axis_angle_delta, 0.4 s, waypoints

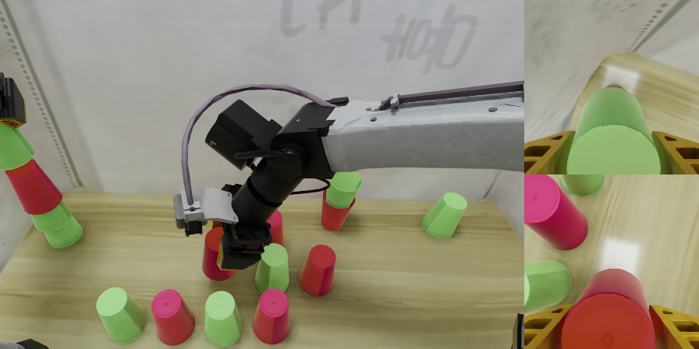R 198 93 108, -7 50 -86, 98 21 4, 47. L 299 400 270, 39 12 -91, 28 -96 0, 47. Camera -84 56 544, 70 -6 -71, -6 -100 2

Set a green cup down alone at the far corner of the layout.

right position: -0.5 -0.7 -3.7; rotation: -0.56 0.82 0.10 3.0; gripper: 3.7
left position: 0.0 0.0 0.0; gripper: 3.7
